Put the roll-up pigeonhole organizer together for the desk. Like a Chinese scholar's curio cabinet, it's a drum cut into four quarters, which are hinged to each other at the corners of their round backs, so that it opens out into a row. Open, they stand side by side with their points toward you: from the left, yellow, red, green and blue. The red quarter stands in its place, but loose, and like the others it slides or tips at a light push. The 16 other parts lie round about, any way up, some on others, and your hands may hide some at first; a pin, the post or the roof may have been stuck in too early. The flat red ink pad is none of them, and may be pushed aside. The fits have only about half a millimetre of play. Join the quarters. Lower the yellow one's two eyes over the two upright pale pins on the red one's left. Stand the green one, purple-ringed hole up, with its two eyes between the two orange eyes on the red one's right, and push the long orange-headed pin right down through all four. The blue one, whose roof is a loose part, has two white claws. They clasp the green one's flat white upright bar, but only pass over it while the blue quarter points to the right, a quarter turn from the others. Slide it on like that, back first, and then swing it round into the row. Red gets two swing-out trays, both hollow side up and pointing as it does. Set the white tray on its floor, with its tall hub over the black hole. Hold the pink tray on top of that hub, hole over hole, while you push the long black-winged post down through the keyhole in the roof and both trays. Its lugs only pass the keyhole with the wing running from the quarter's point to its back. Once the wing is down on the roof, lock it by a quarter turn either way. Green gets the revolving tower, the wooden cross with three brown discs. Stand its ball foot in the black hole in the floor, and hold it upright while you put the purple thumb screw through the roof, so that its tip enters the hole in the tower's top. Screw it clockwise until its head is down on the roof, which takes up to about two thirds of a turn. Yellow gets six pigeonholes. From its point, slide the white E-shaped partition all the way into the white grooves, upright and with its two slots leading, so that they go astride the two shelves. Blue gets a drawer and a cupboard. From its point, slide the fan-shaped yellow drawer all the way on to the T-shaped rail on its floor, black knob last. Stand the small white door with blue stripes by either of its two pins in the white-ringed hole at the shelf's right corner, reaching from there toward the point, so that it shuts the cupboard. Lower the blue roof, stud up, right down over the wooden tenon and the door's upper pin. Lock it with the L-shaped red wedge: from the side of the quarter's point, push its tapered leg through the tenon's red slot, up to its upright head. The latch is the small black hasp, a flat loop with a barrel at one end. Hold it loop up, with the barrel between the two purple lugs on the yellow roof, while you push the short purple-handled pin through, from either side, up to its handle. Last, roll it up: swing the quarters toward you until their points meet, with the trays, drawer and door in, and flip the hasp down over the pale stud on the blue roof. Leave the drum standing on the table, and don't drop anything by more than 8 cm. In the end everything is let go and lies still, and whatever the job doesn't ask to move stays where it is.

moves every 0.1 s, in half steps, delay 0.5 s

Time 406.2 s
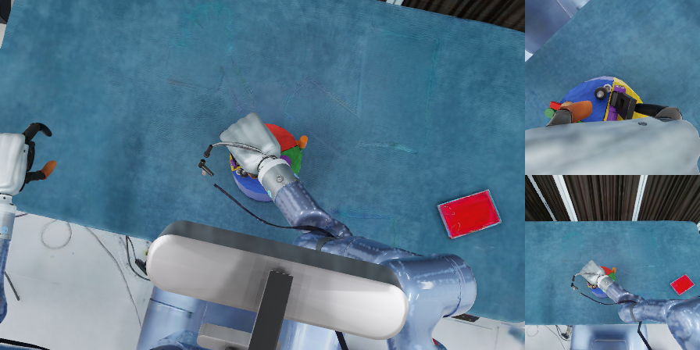C579 R487729302486598489440500580048e544632245 L396720304548580536498460592046e370650234

R511500483
R509502484
R508504482
R508504482
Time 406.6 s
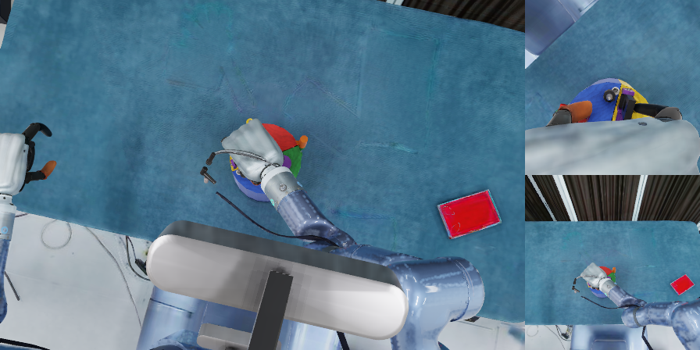C579 R488728298486598490439500579048e545631245 L396720304548580536498460592046e370650234

R511506483
R509510486
R509512486
R506516482
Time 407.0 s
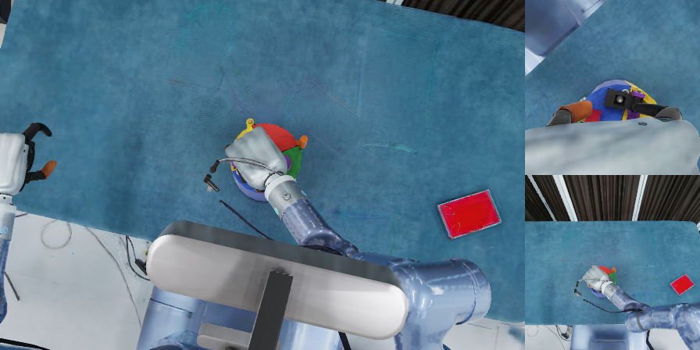C579 R489728295486598490439500580048e546630244 L396720304548580536498460592046e370650234

R504518483
R502512489
R502512491
R503512493
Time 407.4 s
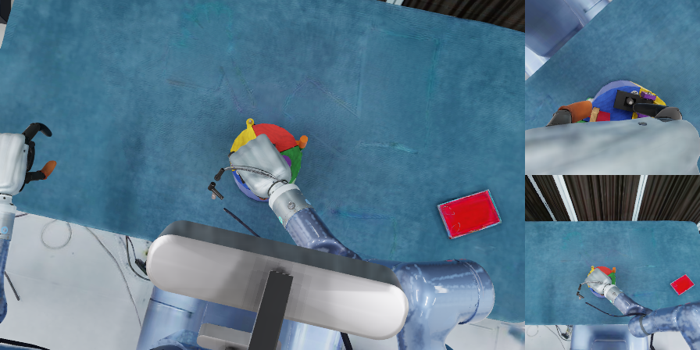C579 R491729292486598490440499580048e547631244 L395720304548580536498460592046e370650234

R504516489
R502514491
R500516492
R501516494
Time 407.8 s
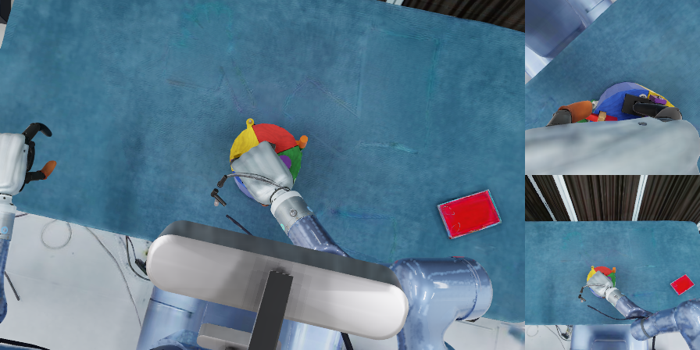C579 R492731289486598490440499580048e547633245 L395720304548580536498460592046e370650234

R501512496
R502506498
hold
hold
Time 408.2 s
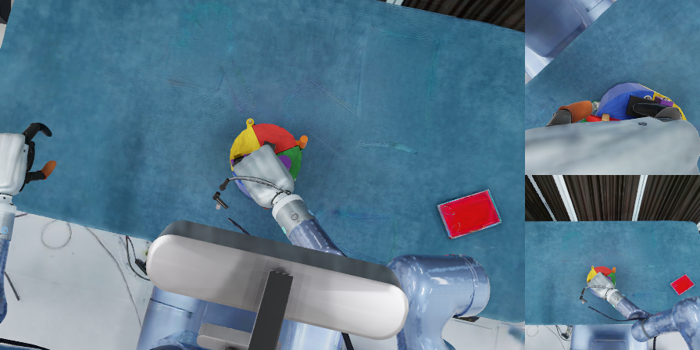C579 R492734288486598490440499580048e548635246 L395720304548580536498460592046e370650234

hold
R500482500
R500462500
R505444505
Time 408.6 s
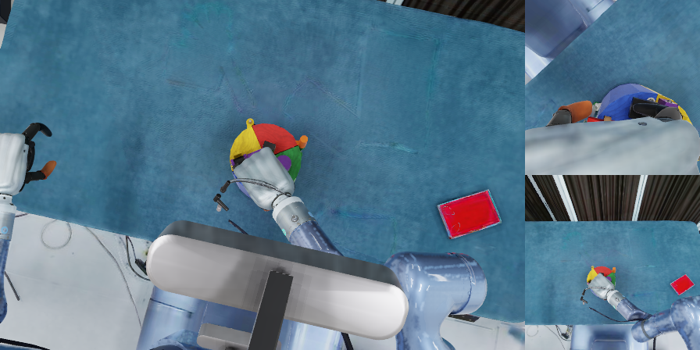C579 R493735287486598490440499580048e548635246 L395720304548580536498460592046e370650234

R511442502
R538450497502500502500
R560458493
R596464489505498503500
R616464486507496503500
R629470483507498503500
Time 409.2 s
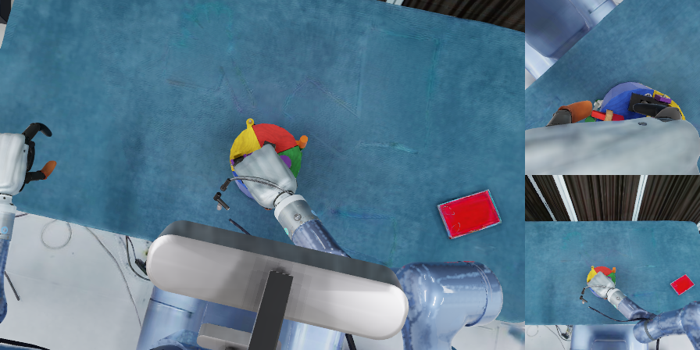C579 R494726287486598490440500580048e552628242 L395720304548580536498460592046e370650234

R629472479509498502500
R630478477511502502500
R629482473510506500500
R628490467511512502500
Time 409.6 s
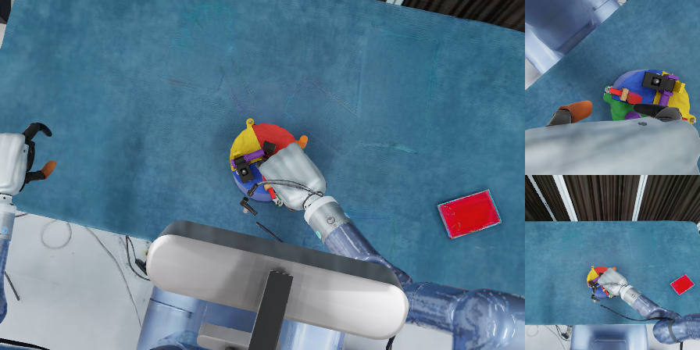C579 R507719286483598492439496579048e564623233 L395720304548580536498460592046e370650234

R627496463513518505500
R624506458514528507500
R623510454514534509500
R618518449515540511500
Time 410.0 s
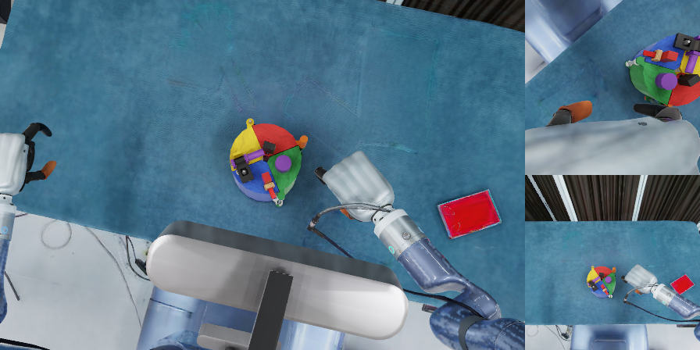C579 R533713281480598497440490579048e582621216 L395720304548580536498460592046e370650234

R613524446517544511500
R608528445518550514500
R608530445518552514500
R603530448515548513500
